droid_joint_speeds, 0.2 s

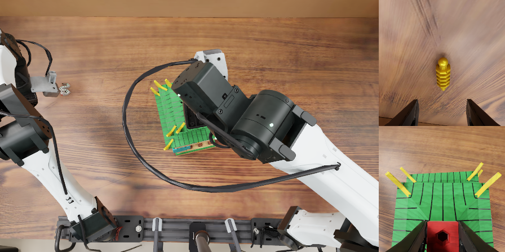R joints 56 84 98 -67 23 35, 256 0 327, 64 23 -74, 24 -97 -9, 24. L joints 30 132 112 -70 -22 93, 351 531 74, -18 32 -93, -88 -47 1, 40. Camera -7 14 837, 36 2 -93, 2 -100 -1

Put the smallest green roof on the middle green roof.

[-0.12, 0.11, 0.06, 0.09, -0.08, -0.09, 1.00, 0.00, 0.00, 0.00, 0.00, 0.00, 0.00, 0.58]
